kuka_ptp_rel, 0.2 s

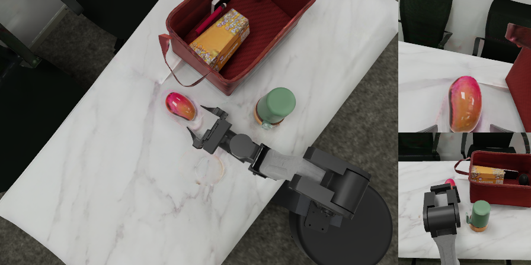R joints -11 111 33 67 7 -9, 439 -111 36, 93 -30 -19, -26 -95 19, 74. Camera 391 17 944, 3 -10 -99, -95 -31 0

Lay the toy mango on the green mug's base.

PTP_REL {A1 0.04, A2 0.35, A3 -0.11, A4 0.85, A5 0.09, A6 0.03}
GRIP(74.0)
